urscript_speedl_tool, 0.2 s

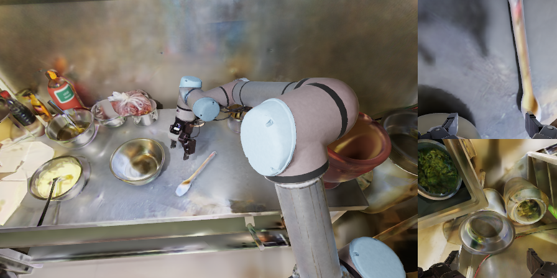R 988 379 292, 18 87 47, -95 3 31, 87. L -136 772 546, -22 91 -35, 64 -14 -76, 87. Camera 866, -1 78 63, 100 2 0

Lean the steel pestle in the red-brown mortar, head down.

speedl(in_tool([0.000, 0.000, 0.000, 0.00, 0.00, 0.00]), a=5) # right
rq_move(1) # right
speedl(in_tool([0.024, 0.140, 0.064, 0.02, -0.26, -0.46]), a=5) # left
rq_move(0) # left
